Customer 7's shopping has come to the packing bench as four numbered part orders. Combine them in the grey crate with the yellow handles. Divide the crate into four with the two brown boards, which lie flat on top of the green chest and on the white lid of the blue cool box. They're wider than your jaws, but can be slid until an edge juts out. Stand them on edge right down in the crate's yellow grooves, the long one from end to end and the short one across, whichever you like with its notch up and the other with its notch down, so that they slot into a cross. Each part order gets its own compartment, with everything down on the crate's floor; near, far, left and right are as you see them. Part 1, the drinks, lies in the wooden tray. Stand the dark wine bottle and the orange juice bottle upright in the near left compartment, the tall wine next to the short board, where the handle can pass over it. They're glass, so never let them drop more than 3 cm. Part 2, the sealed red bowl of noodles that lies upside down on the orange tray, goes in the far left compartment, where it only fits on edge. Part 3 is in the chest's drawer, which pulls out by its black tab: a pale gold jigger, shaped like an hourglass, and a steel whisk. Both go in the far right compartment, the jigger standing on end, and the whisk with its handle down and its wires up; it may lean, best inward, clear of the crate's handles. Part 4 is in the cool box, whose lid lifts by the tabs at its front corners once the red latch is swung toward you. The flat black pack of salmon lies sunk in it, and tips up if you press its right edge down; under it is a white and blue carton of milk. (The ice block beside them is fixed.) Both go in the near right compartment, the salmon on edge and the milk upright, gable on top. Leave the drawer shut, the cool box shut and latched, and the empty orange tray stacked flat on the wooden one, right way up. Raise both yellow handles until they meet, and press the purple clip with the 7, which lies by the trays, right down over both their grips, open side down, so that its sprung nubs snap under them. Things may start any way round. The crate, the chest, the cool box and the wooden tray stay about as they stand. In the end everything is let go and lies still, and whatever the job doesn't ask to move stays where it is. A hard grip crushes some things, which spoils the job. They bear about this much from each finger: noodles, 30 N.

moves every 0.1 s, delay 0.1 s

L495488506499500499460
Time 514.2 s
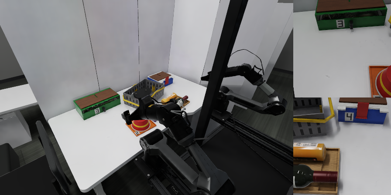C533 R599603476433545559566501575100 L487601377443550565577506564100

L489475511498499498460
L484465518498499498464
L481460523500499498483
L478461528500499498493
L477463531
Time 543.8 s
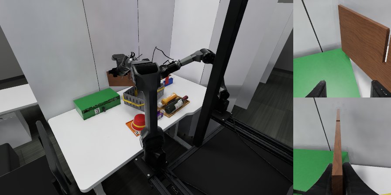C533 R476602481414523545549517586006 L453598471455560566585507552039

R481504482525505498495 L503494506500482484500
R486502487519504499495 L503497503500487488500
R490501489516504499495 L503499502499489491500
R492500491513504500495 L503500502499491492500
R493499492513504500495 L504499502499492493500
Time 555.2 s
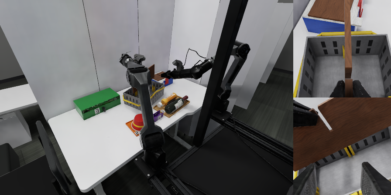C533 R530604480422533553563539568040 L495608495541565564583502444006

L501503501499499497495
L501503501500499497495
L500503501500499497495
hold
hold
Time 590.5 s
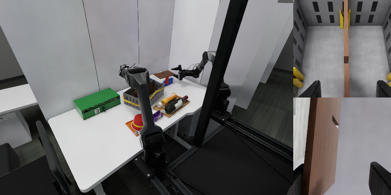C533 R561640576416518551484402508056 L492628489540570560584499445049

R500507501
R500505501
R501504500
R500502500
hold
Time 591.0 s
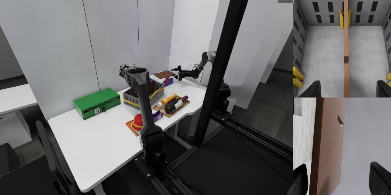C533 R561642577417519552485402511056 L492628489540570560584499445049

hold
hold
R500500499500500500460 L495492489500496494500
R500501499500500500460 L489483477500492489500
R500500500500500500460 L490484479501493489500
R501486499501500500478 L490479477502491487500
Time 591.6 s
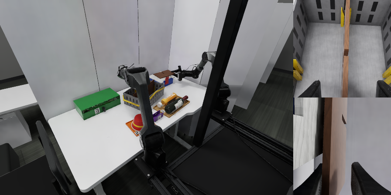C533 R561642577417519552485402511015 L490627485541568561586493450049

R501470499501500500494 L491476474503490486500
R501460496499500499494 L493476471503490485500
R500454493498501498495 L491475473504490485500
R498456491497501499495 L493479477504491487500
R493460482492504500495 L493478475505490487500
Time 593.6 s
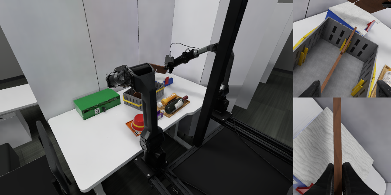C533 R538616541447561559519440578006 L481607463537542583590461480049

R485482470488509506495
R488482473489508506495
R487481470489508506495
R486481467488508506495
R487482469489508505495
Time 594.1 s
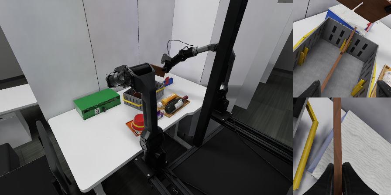C533 R533615528451569553531456585006 L481607462537542583590461480049

R485482467488508505495
R484482466487508504495
R484482468488507504495
R481484468488507503495
R478487467487507502495
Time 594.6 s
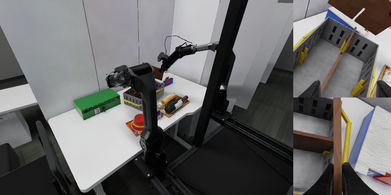C533 R527611513455577545542474587006 L481607462537542583590461480049

R477489468487507502495
R475491468487507501495
R476491470489506501495
R478492474490505501495
R484493482493504501495
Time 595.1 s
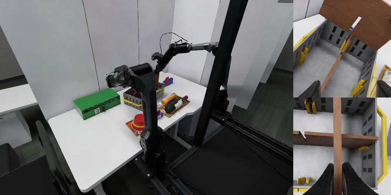C533 R518609499458584534550491586006 L481607462537542583590461480049

R488496487495503501495
R490498489497502501495
R490499490497501501495
R491499492
R492498494498501501495
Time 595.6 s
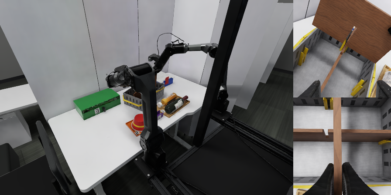C533 R513610493460587528554497584006 L481607462537542583590461480049

R493497495
R493497495499501501495
R494496495
R494496496499500501495
R496495499
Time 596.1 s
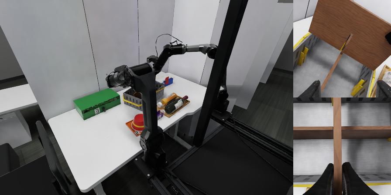C533 R511611489461588526555500584006 L481607462537542583590461480049

R497494501
R497494502
R498494503
R498494503
R498495502
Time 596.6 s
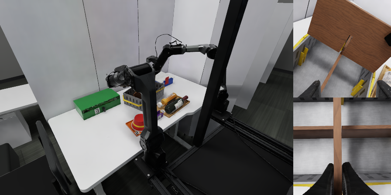C533 R511611489461589525555501583006 L481607462537542583590461480049

R499496502
R500497502
R500498502
R500498502
R500499502
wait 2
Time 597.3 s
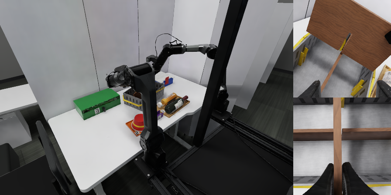C533 R510611489460588525555501583006 L481607462537542583590461480049

R502499502500500498495
R504500503499500497495
R504501502499500497495
R503503501498500497495
R501506500
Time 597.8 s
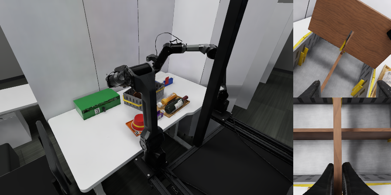C533 R511609490462589525555500584006 L481607462537542583590461480049

R500508500
R500510499
R500511499
R500512497499500501495
R499512496500500502495
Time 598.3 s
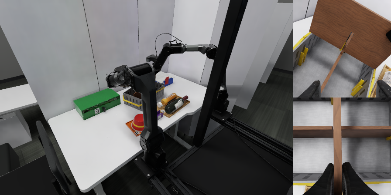C533 R511611490463590525554499584006 L481607462537542583590461480049

R498511496501500504495
R498507498502501505495
R498505498501500505495
R498504498501500504495
R498504498
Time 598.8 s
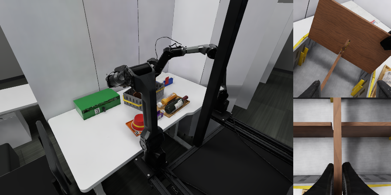C533 R512616490462588526554499584006 L481607462537542583590461480049

R498505498
R500503497
R502501496
R503500495
R504500494
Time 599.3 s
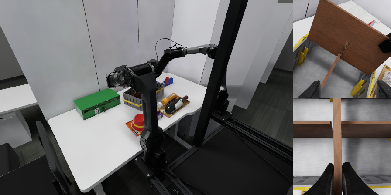C533 R512618490461588527554499584006 L481607462537542583590461480049

R502499495
R501498496
R500502496499500501495
R500505497498500500495
R500506497
R499508498
R498510499498501499495
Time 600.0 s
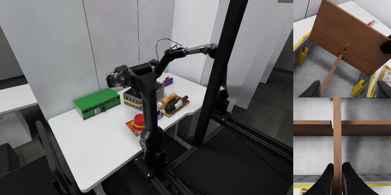C533 R513618489460588527554499584006 L481607462537542583590461480049

R498511500
R497512500497501499495
R497513500497501499495
R497511500497501499495
R496511499
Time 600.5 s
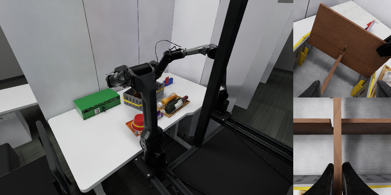C533 R512621490462589526555499584006 L481607462537542583590461480049

R496511499
R496510500498500500495
R496507500
R497505499
R497504499
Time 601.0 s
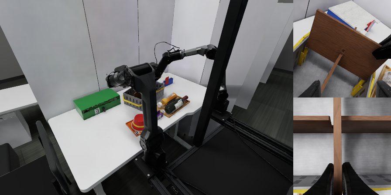C533 R512624490463589526554498584006 L481607462537542583590461480049

R497502499
R497502499
R498502499
R498501499
hold
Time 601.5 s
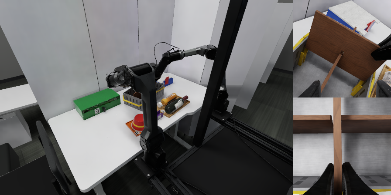C533 R511624490463589525555500584006 L481607462537542583590461480049

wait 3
R500501499
R499501498
R498502497
R498503496499500499495
R499503497
R500503497
R501504498
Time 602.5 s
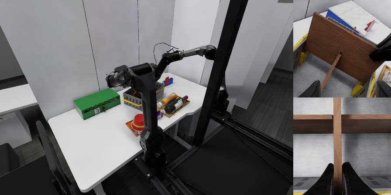C533 R511625489463590524555500584006 L481607462537542583590461480049

R501504498
R501506498
R501507498
R501509498
R501511498
R502511498
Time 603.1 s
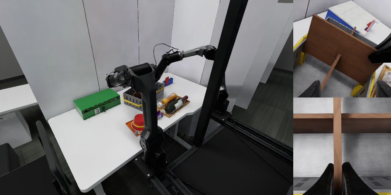C533 R511627489463590524554501584006 L481607462537542583590461480049

R502511499
R502512499
R502512500
R502512500
R502513500
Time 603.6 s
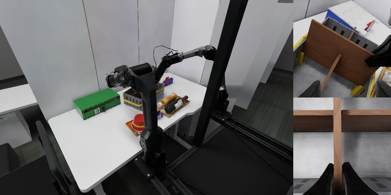C533 R511630489462590523555501584006 L481607462537542583590461480049

R502514500
R502513500
R502512500
R502510500
R502510500
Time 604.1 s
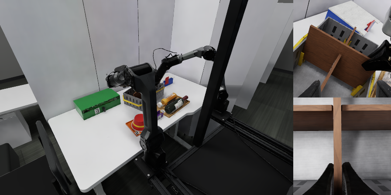C533 R511634489462590523555501584006 L481607462537542583590461480049

R502510500
R502511500
R503512500
R503512500
R503513501
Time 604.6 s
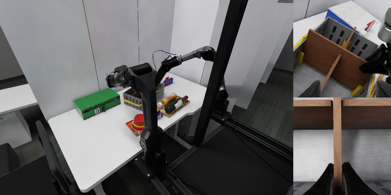C533 R511637489462590523555501584006 L481607462537542583590461480049

R502512501
R502512500
R502510500
R503507500
R503504500
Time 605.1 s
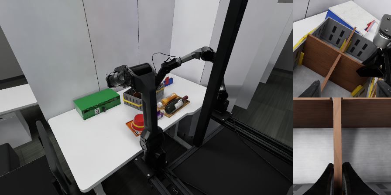C533 R511641489462590523555501584006 L481607462537542583590461480049

R503504500
R503504500
R503504500
R503504500
R502504500
R502504500
R502504500
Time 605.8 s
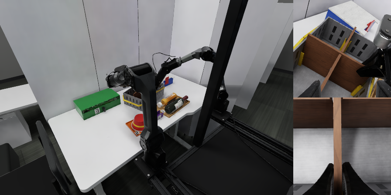C533 R511641489462589524555501584006 L481607462537542583590461480049

R502504500500500499540 L495503487495495501500
R502504500500500499540 L489505473490490503500
R502503500500500499540 L487506472489490503500
R505488496500500499540 L484508472489489504500
R507472492500499500540 L483509472489488504500
R509460489500499500536 L482509469489487505500
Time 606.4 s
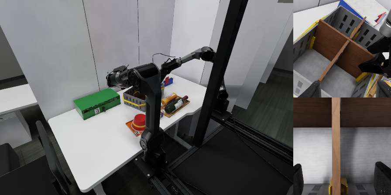C533 R511641489462589524555501584072 L478607453528551581592462492049

R507465489499499501519 L486507478492490504500
R499469480499495502507 L485507477492489504500
R493472471500491503500 L484507473492487505500
R490471464500488503500 L481507469491485506500
R488475459500486503500 L480507467491484506500
